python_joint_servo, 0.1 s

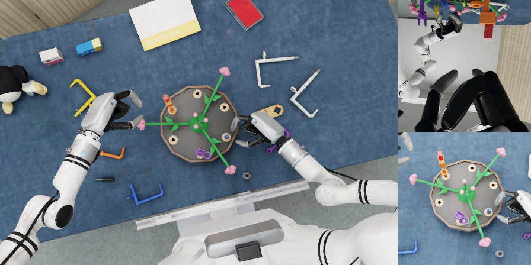R joints 9 -96 12 -96 -87 49 6, 277 -88 102, -11 97 -23, 99 11 0, 27, tips -21 101 116, -37 125 138, -30 83 79, -44 83 63, -60 81 54. L joints -23 -60 -33 -108 81 25 -25, 388 157 252, -13 -97 -21, 99 -12 -6, 22, tips 17 98 119, 42 119 139, 32 81 77, 43 81 61, 56 86 48. Camera 225 42 1008, 10 -2 -99, -24 -97 0
right.servo_j([0.151, -1.668, 0.203, -1.683, -1.518, 0.863, 0.098])
right.gripper.move(0.027)
right.move_thumb(-0.021, 0.101, 0.116)
right.move_index(-0.037, 0.125, 0.138)
right.move_middle(-0.030, 0.083, 0.079)
right.move_ring(-0.044, 0.083, 0.063)
right.move_little(-0.060, 0.081, 0.054)
left.servo_j([-0.397, -1.056, -0.577, -1.880, 1.414, 0.435, -0.438])
left.gripper.move(0.022)
left.move_thumb(0.017, 0.098, 0.119)
left.move_index(0.042, 0.119, 0.139)
left.move_middle(0.032, 0.081, 0.077)
left.move_ring(0.043, 0.081, 0.061)
left.move_little(0.056, 0.086, 0.048)

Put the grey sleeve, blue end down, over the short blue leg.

right.servo_j([0.135, -1.653, 0.113, -1.561, -1.705, 0.927, 0.247])
right.gripper.move(0.034)
left.gripper.move(0.027)
left.move_thumb(0.017, 0.099, 0.119)
